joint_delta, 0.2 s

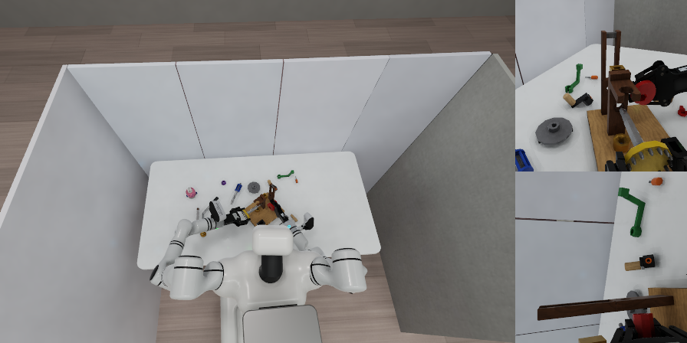R joints -1 117 -142 -63 45 -30 66, 388 -67 80, 86 43 -27, -23 -14 -96, 20. L joints -7 -104 -71 -70 -102 51 275, 331 76 84, 37 -77 -52, -90 -43 0, 55. Camera -120 43 1356, 48 -3 -88, -4 -100 1

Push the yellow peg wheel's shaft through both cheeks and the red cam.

R468522516489501507461480 L505501498497501494498458
